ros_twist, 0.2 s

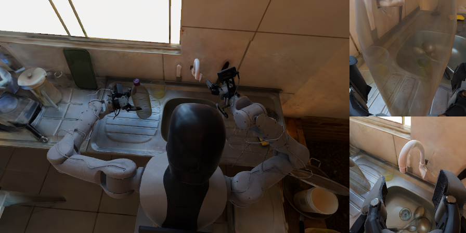R 444 -106 428, 84 51 -18, 52 -85 1, 69. L 461 270 182, 38 -92 1, -92 -38 0, 119. Camera -122 36 1106, 47 2 -88, 9 -100 2

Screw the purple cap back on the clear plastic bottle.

right_twist: {linear: {x: 0.000, y: 0.000, z: 0.000}, angular: {x: 0.00, y: 0.00, z: 0.00}}
right_gripper: {position: 0.070}
left_twist: {linear: {x: -0.046, y: 0.118, z: 0.040}, angular: {x: -0.01, y: -0.01, z: 0.17}}
left_gripper: {position: 0.120}
